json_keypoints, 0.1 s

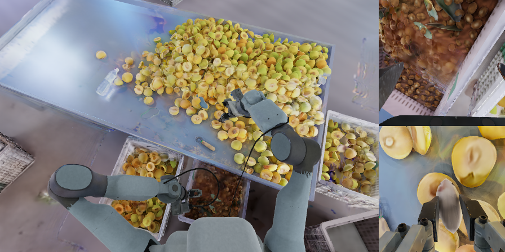R 665 -96 446, 16 37 -92, 49 -83 -25, 25. L 258 75 378, 8 -30 -95, -11 95 -31, 101. Camera 73 59 1528, 46 2 -89, 0 -100 -2
{"right": {"points": [646.3, -140.0, 555.7, 654.3, -76.8, 451.5, 676.5, -114.3, 440.2]}, "left": {"points": [248.4, 110.5, 491.9, 251.4, 132.1, 359.2, 265.0, 17.4, 396.3]}}

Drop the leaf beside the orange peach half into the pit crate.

{"right": {"points": [638.1, -140.8, 591.5, 653.1, -87.8, 484.5, 663.1, -104.5, 479.5]}, "left": {"points": [256.2, 139.8, 512.7, 259.8, 161.5, 380.0, 273.8, 46.8, 417.1]}}
